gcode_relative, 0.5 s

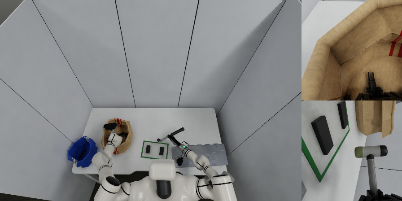R 424 -76 102, 73 59 -35, 21 28 93, 13. L 479 379 23, 42 24 -88, 25 -96 -14, 15. Camera -104 41 1459, 54 1 -84, -2 -100 -3

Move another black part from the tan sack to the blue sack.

T1 G91 G1 X0.0 Y0.0 Z0.0 A0.0 B0.0 C0.0 S0.0
T2 G91 G1 X-24.5 Y-22.6 Z44.9 A-0.6 B3.9 C-9.1 S10.4
